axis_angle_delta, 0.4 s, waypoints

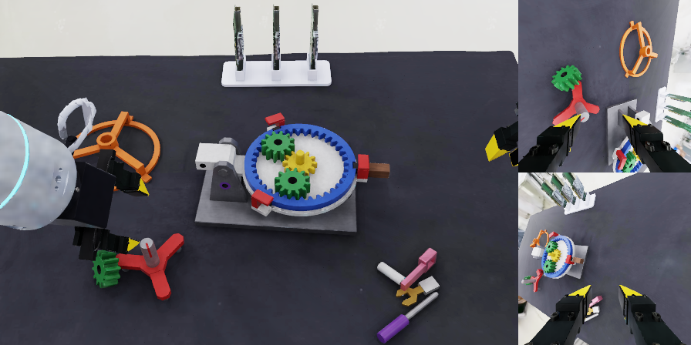R 589 -322 169, 21 41 -89, 8 -91 -40, 39. L 552 186 127, 40 -27 -87, 87 -17 46, 59. Camera 128 17 686, 66 0 -75, -4 -100 -3

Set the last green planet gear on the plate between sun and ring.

right position: 0.0 0.0 0.0; rotation: 0.78 0.05 -0.63 0.1; gripper: 4.0
left position: -5.1 7.6 -4.1; rotation: -0.69 0.02 0.72 22.2; gripper: 6.4
